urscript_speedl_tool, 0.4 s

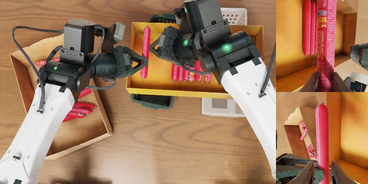R -10 625 245, -66 71 26, 72 69 -8, 21. L -48 651 220, 78 58 23, 60 -80 -3, 16. Camera 875, -9 97 22, 100 9 0

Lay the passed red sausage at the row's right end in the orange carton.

speedl(in_tool([-0.003, 0.004, 0.010, 0.00, 0.00, 0.01]), a=5) # right
rq_move(160) # right
speedl(in_tool([0.000, -0.002, 0.000, 0.02, 0.00, 0.00]), a=5) # left
rq_move(229) # left
